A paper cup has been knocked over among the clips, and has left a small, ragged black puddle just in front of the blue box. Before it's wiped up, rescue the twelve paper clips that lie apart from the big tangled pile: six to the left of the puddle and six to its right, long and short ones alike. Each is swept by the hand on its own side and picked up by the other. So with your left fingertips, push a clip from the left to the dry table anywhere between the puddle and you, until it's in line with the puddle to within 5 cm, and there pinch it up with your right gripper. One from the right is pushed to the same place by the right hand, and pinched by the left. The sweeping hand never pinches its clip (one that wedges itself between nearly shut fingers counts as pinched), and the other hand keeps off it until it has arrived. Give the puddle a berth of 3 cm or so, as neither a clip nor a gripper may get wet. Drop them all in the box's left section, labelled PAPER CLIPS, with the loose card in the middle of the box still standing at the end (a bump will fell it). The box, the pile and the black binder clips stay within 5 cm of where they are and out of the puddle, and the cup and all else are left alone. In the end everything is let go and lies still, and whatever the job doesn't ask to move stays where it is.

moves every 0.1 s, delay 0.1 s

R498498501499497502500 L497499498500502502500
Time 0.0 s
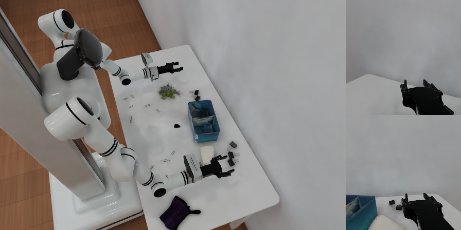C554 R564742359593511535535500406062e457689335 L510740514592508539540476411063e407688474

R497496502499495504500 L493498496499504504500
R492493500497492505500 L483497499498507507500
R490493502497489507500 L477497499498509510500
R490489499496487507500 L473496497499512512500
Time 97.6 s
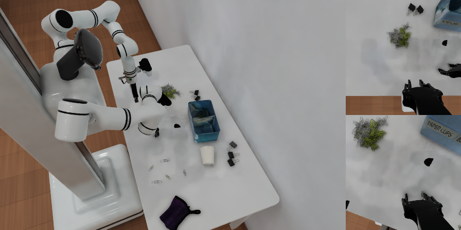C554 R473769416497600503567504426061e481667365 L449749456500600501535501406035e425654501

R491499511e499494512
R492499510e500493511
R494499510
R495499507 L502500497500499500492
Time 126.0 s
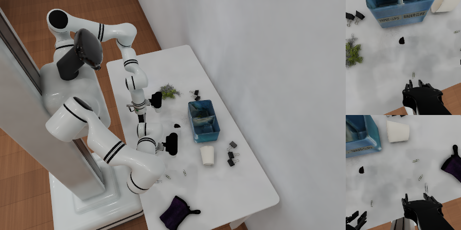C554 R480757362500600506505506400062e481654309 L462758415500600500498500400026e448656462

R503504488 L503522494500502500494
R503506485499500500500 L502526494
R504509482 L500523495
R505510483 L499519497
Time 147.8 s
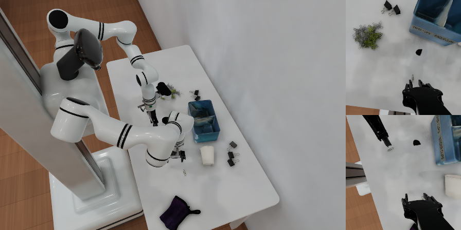C554 R503757368496600499599504509062e492646326 L475757419503600498550497414028e448655464

R504499494500497500500 L494502498503499503500
R503500496 L496501498
L498500498
hold
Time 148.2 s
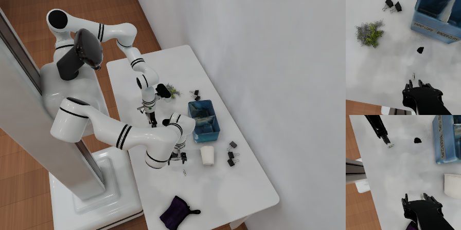C554 R504757366496600499599504513062e491646325 L473758419500600501551501414028e449655461

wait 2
R503502495500498500500 L502507499500501500491
R506504490500495500500 L504514498499502500491
R510509483500492501500 L503522497499501500494
R511512480500491501500 L502526497500501500500
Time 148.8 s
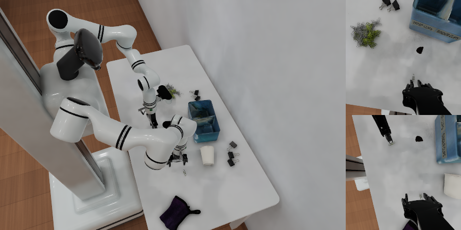C554 R506758363496600499598504519062e491646324 L474761418500600500550500413020e448657459

R509517482500493500500 L500523497
R505521488500493500500 L499519497
R501521493500496501500 L499512499
R500518497 L499506500
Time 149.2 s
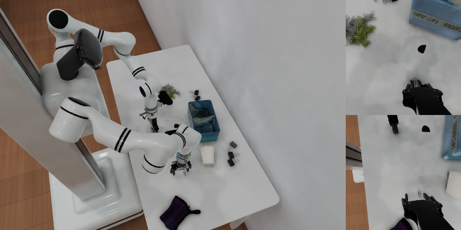C554 R510765357496600498595504530062e489650323 L475769418500600500549500413020e446661455

R499511500 L500503500500500500493
R498506501 L500503501500500500493
R498503501 L500503500500500500491
R498503500 L500503500500500499495e502496498
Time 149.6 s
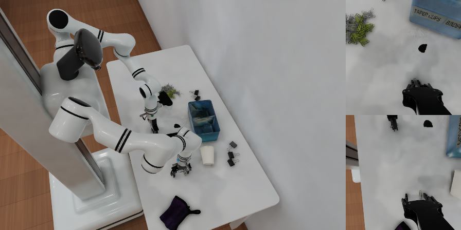C554 R510769357495600499595505530062e489653324 L474771418499600500549500413013e446662455

R499503500 L500502500500500499489e502496499
L501500500500500500493
L500501503
hold
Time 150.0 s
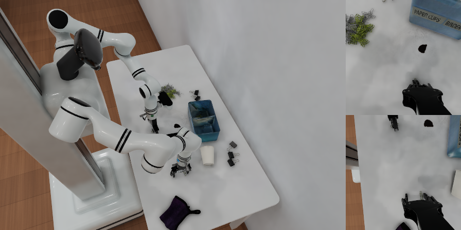C554 R510769357495600499595505530062e489653324 L475771418500600500549500413006e447661454

hold
L500495500
L500491500
L501486501
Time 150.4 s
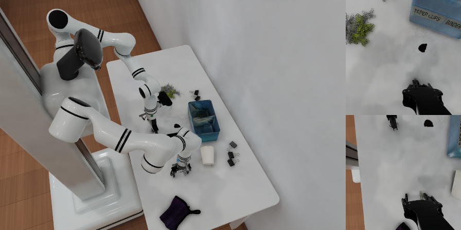C554 R510769357495600499595505530062e489653324 L474770417500600500549501413006e447661455

L502485502
L502486502
L502489502
L502492501
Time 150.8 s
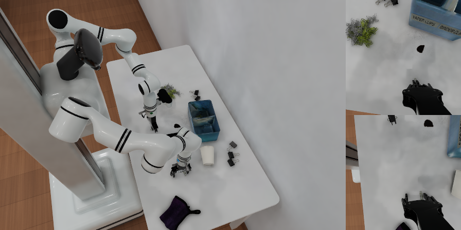C554 R510769357495600499595505530062e489653324 L474765417500600500549501413006e448658457

L502492501
L501492501
L501492501
L502492501
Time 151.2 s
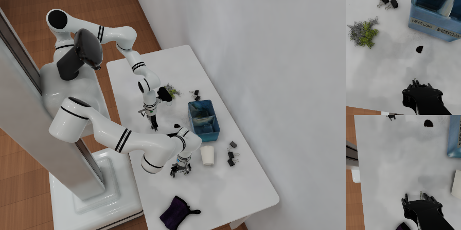C554 R510769357495600499595505530062e489653324 L474762417500600500549501413006e449656458

L502495501
L501498501
hold
hold
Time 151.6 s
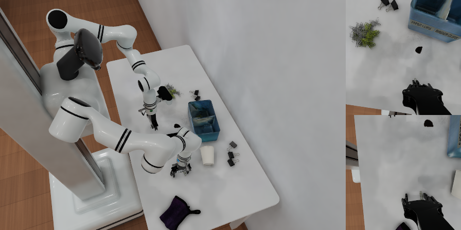C554 R510769357495600499595505530062e489653324 L474760417500600500549500413006e449655458

L501499502
L501499502
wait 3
R499500500 L504499503498501498496
R499498500 L507499506496502496496
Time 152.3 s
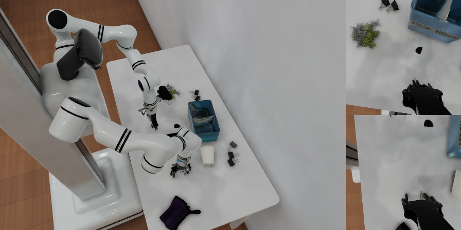C554 R510769357495600499595505530062e489653324 L474760417500600499548499413006e449654461

R496499499500501500500 L513495512493502494496
R493500498500502500500 L517491515492502492496
R488500498499508500500 L520489519493502491496
R486500500499514500500 L520488520493503491496
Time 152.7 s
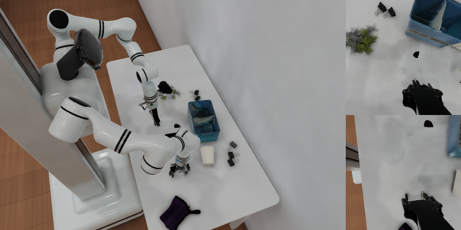C554 R508769357495600499596505526062e488653323 L479757421509599490545487412006e447653471

R484500502500516500500 L520488520494503491496
R483500502500517500500 L520488520496502492496
R482500503500517500500 L519488519497502492496
R482500504500517500500e493506491 L520488517497502492496
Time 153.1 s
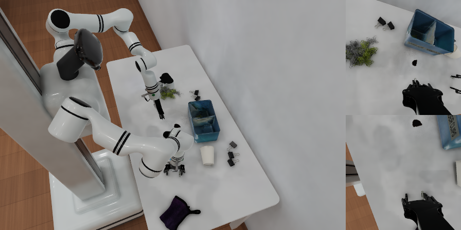C554 R501769358495600500600505497062e487653320 L487752429521596482538475411006e442651484

R482500506500517500500e493508492 L520488518499502493496
R481501507500518500500 L521488516499502493496
R481501510501518501500 L522488514500503493496
R481500511501517501500 L522488514500503493496
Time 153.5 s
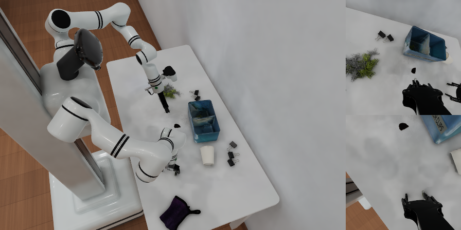C554 R496769360496600501596504473062e485655318 L494748434529594480532471410006e439648489

R482500512500518501500 L524488512501502493496
R482501513500517501500 L524489511501502493496
R484501515500517500500 L526490507502503493496
R484500515501518500500 L527490506502502494496
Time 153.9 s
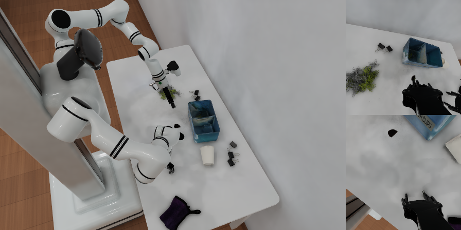C554 R490769364497600502583504444062e484658318 L504743440537591481525470408006e439646491

R484500517501517501500 L527491502502502494496
R486501517501517501500 L526492498502502494496
R488500519501518501500 L527494496502503494496
R488500519501518501500 L528496495502503494496
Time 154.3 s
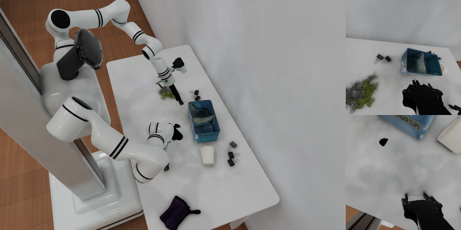C554 R486769369498600503567504426062e483662320 L513741441543589483521472407006e441646488

R489500520500518501500 L527500495503503494496
R491500520500518501500 L526503494503503494496
R492500522501514500500 L525508496503503494496
R493501521501510500500 L523511497503503495496
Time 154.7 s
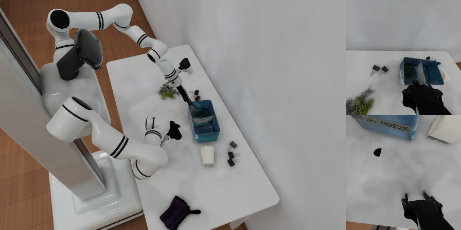C554 R483769376498600504545504411062e481667324 L525740441550585485516474405006e444648483

R490500525501504500500 L521514497502502496496
R488500529 L521515495501501497496
R486500532 L516515495
R487500529 L512513494
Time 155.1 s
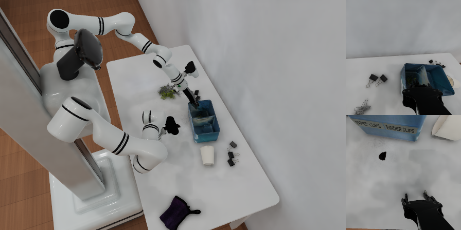C554 R480769385499600504539504408062e481670331 L534746443554583488512477403006e446652476

R486500530 L505508495499500501530
R487500530 L500503495499500501530
R489499529 L500500496500501500523
R489499529 L500500498500500500506
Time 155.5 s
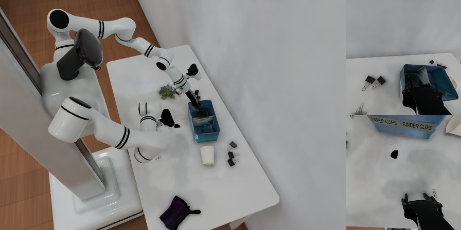C554 R474769397498600505539505408062e480673342 L536748442554583487512477403034e446655472

R489499528 L494496501500500500494
R489499527 L487493504500501500494
R491499525 L481490511499500502495
R491500523 L477488515499499504500
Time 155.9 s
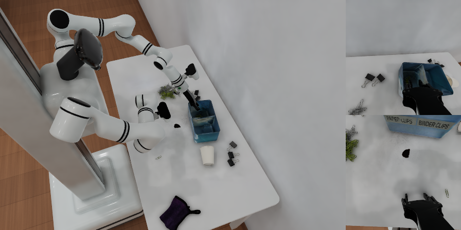C554 R470769407498600505539505408062e479674352 L531746441553584485512475404028e445652477

R492500521e500495523 L472490515499499505500
R492499520e501493523 L468493515498499505500
R493499520 L465495516498498505500
R494499514 L476497513499498503500
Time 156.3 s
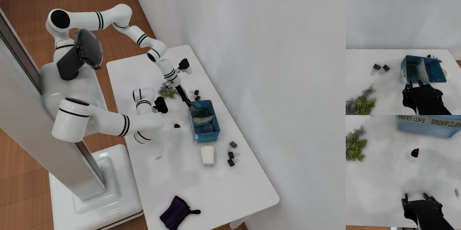C554 R467769414499600505540505408062e477673360 L518743444547587482516472405028e441648487

R494499512 L476501511500499504500
R495500512 L469503508499499505500
R494500514e500491517 L463505509498498506500
R494499511e503490514 L475504509499499504500
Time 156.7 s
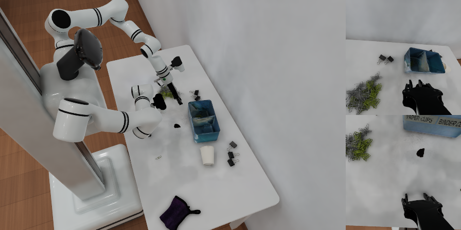C554 R465769418498600505539505408062e476672364 L506743446541589481519471406028e436646494

R498499508 L478505508499499504500
R499500505 L475506505499499504500
R499495502 L470509505499498505500
R500490499e508489502 L471510504499499505500
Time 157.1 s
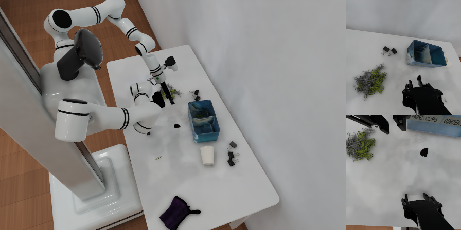C554 R464769420499600505540505408062e478669367 L496745448536591480522471407028e432646498

R503484494500500500472e514485497 L471510501499499505500
R506479491500500499472 L471510498500498505500
R508479485499500499481 L472509494500499505500
R508480482 L472509491500499506500e495512500
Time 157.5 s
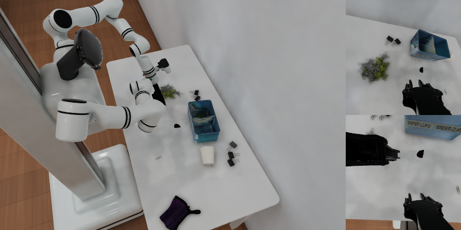C554 R465762417498600505540505408036e482665364 L485749447530593480526471408028e429647500

R509484478499501499500 L474510486501499506500e498515496
R509486476 L475510482501499506500
R509489474 L478508477501499506500
R510491472499501500500 L480507476502499506500
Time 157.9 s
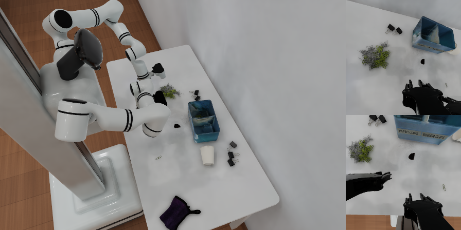C554 R468756409499600504539504408035e486662357 L475753441523596482531475408028e430652497

R510493471 L482507473503500506500
R510494471498502499500 L483507472503500506500
R510494469 L486506468505499507500
R509494471 L488506468506499508500
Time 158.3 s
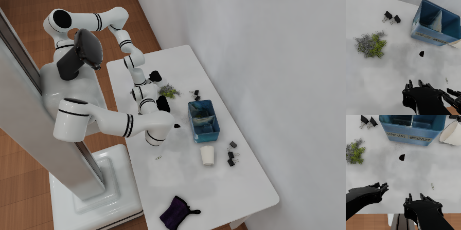C554 R471754399499600503537503407035e489660349 L470755433515598487535482408028e436655489

R509494474 L490504468505501507500
R507495479 L492503475504500505500
R505496483499501500500 L493502480503500504500
R503498490 L495501488502500503500
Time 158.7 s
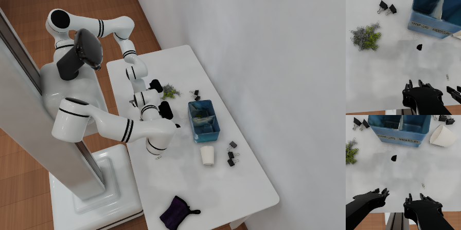C554 R475751390500600502537502407035e490657340 L467757423507600494537492408028e444657476

R502498492 L496501490502500502500
R502498492 L497501491502500502500
R503498491 L497501490502500502500
R503498492 L497501492502500502500
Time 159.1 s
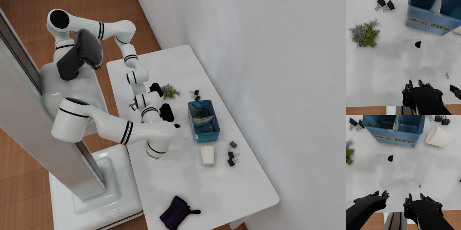C554 R476751386500600501537501407035e491656336 L465757419503600497538496408028e446657469

R502497493 L497501492502499502500
R502497494 L497501492502499502500
R502498494499500499500 L497501492502500502500
R501499497 L498501494
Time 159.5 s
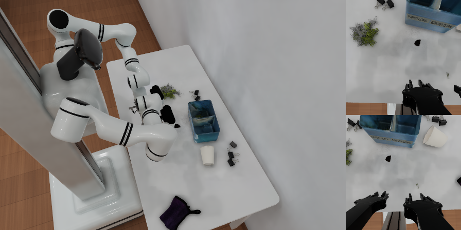C554 R477750383500600501536501407035e491655334 L465758417501600500539500408028e447657465

L499500497
hold
hold
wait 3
R502507499501497501528
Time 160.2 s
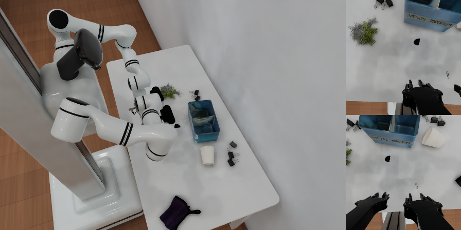C554 R477750383500600500536500407035e491655334 L464758416500600500539500408028e447658463

R504515499502494501528
R506523498502492501519
R506526498502491501500
R504517499501495501500
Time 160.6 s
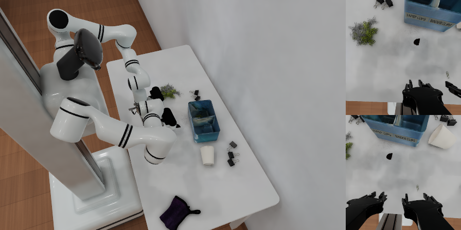C554 R478756383499600502547503412061e490656332 L464758416500600500539500408028e447658463

R503515500501497501500
R502516501501496501500
R501516499501496501500
R501512500501497500500
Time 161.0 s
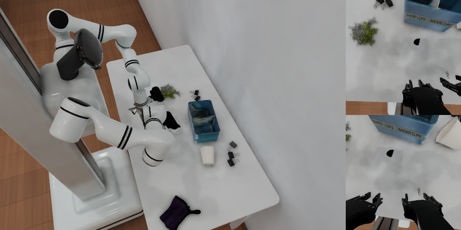C554 R480763383498600504554505416061e488659332 L464758416500600500539500408028e447658463

R501510500
R500509500
R500509500
R500509500
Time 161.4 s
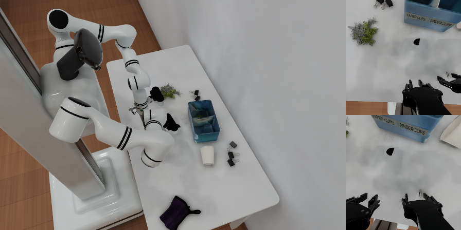C554 R480767383498600504554505416061e487661332 L464758416500600500539500408028e447658463

R500506500
R500504500
R500503500e496506497
R500503500e495507497
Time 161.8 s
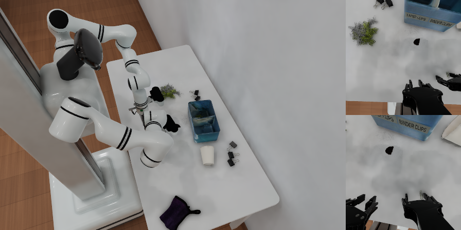C554 R480769383498600504555505416061e486663332 L464758416500600500539500408028e447658463

R500503500
R500502499
hold
hold
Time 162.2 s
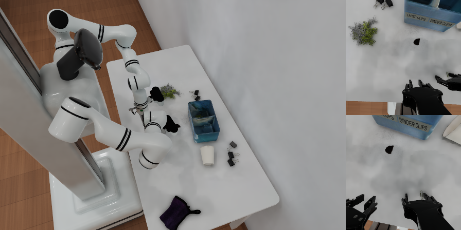C554 R480769383498600504555505416061e486664332 L464758416500600500539500408028e447657463

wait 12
R501499500 L499499503500500500506
R501498500 L497498507500500500506
R500499503500501500500 L495497517500500500505
R499499506501503500500 L494496525
R497499512501509500500 L494495530
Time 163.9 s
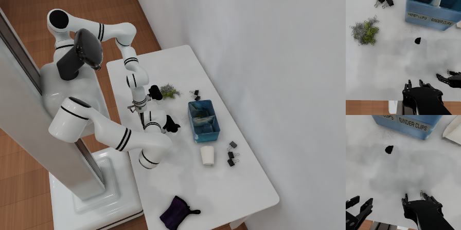C554 R479769383498600504553505415062e485664333 L462756420500600499538500407034e446657468

R497500514500514500500 L493495531
R494500519500510501500 L492495532
R494500521500505500500 L492495532501500500500
R491500525 L493495532
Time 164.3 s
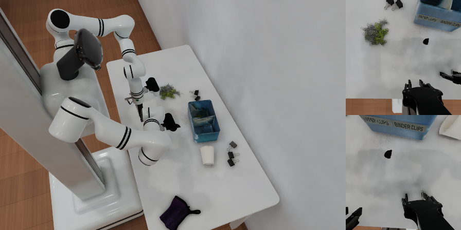C554 R477769390498600504540505408062e484667338 L457754430499600500537500407034e443654479

R490500527 L492494531
R489499529 L492494531
R489499528 L492495531500500499500
R489500527 L492495531
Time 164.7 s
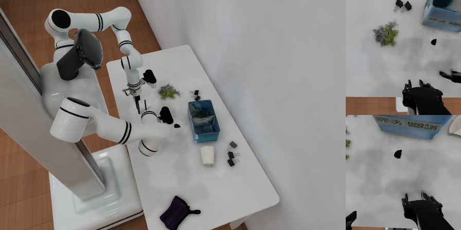C554 R473769398498600504540505408062e483669346 L454752440499600500537500407034e439651488

R490500527 L491495531501500500500
R491500525 L492495530
R491499523 L491495529e479494522
R491500519 L493497522e482497517
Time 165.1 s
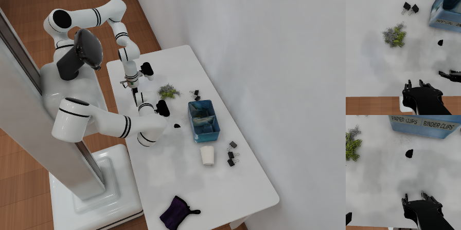C554 R469769409499600504540505408062e481670356 L450749452500600500535500406034e432648497

R492500517 L495498516
R493500515 L499499507
R494500515 L501499503
R494500514e499494515
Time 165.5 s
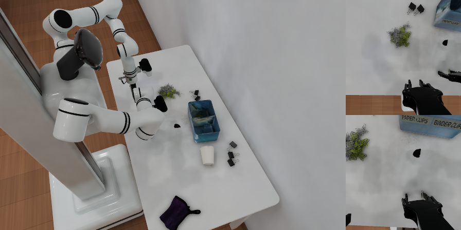C554 R467769415499600505540505409062e479670362 L448749455499600500536501407034e429647500

R494500513e500492515
R496499512
R496499510
R496500508
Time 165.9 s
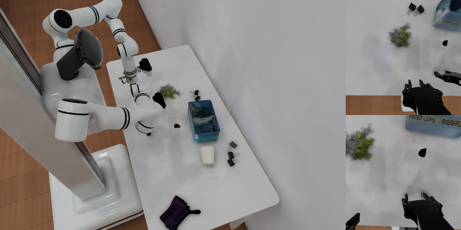C554 R465769419499600504540504409062e478669367 L449749456500600501536501407034e429647500

R497500507
R499495502e505491503 L501501497500501500494
R500491499e510487500 L502502494500501500494
R505484495501500500472 L505503486500500500495
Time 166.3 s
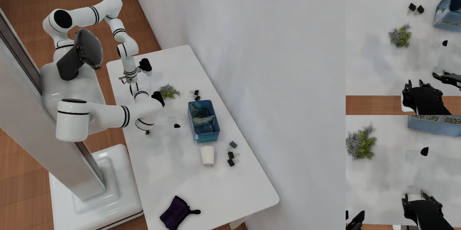C554 R464768420498600504540505408062e479667368 L449749455500600500536500407029e430648499

R506479491501501500472 L507504481
R508479484499501500481 L508505476
R509481481 L509506474
R509484478 L509506472500500500500
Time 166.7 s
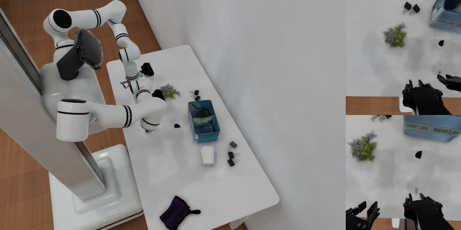C554 R466760415498600504540504408035e484662364 L452751447500600501537501407028e435651493

R509486476499502499500 L509505472
R510489474 L509505472
R510492474 L508506473500500500500
R511494472 L507506472e509511476
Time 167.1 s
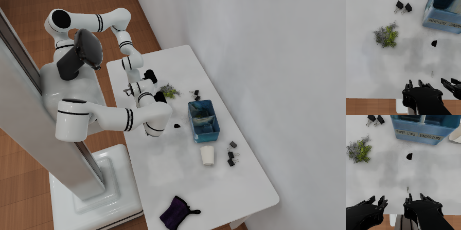C554 R468755407499600503539504408035e488659357 L456753438500600501537501407028e440654485

R511494471499502500500 L508505472500499500500
R511494471 L508506473
R510494472498501499500 L507506473
R506496482 L504503483
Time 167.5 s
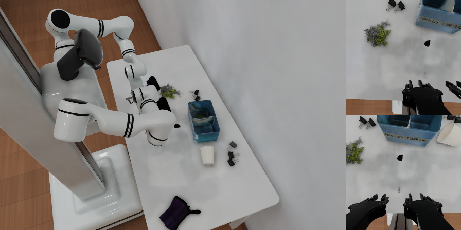C554 R472753397500600503538503408035e490657347 L460755428500600501539501408028e443657476

R505496485 L503503484
R505496484 L504504484
R505497482500502500500 L504503482
R503498489 L501502488
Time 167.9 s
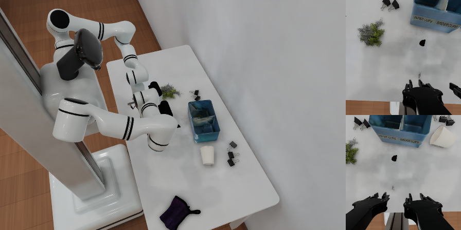C554 R475751389500600501537501407035e491654341 L463757421500600501539501408028e445658469

R503498491 L501501492
R503498492 L501502492500499500500
R503498492 L502502492
R503498493 L501501492
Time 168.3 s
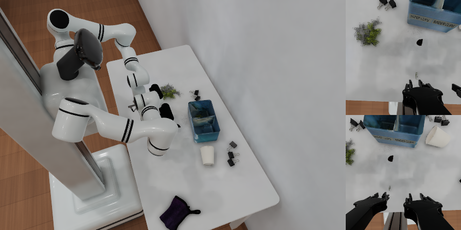C554 R476751386501600501537501407035e492653337 L464757418500600501539501408028e446659466

R503498493 L502501493e504494493
R502498492499501501500 L501501493e505493493
R502499493 L502501494
R502499497 L500501497
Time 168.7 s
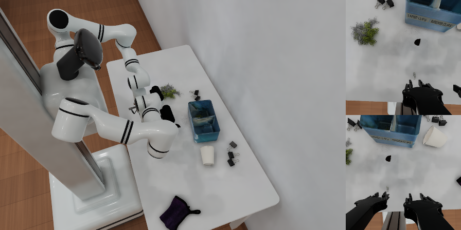C554 R477750383500600501537501407035e492652335 L465757416500600500539500408028e447658463

L498501498
hold
hold
hold
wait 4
